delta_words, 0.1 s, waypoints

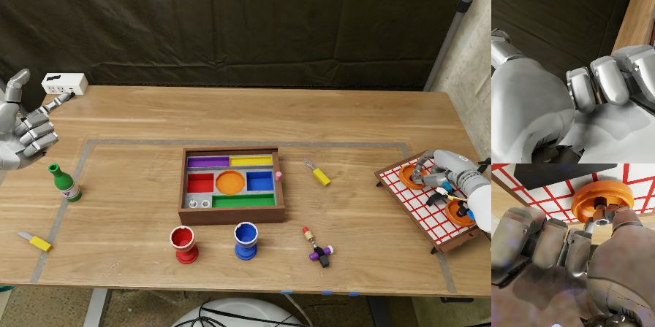R 460 797 553, -26 94 24, -54 7 -84, 17, tips -60 -152 225, -58 -177 226, -31 -147 129, -10 -149 125, 9 -156 118. L -355 447 497, 75 -40 53, 15 88 45, 95, tips -64 112 217, -67 226 217, -20 150 122, 1 151 118, 20 157 110. Camera 889, 0 80 59, 100 0 0

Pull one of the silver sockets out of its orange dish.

R up 16 tipleft 1 close 17 L down 1 away 1 tipaway 0
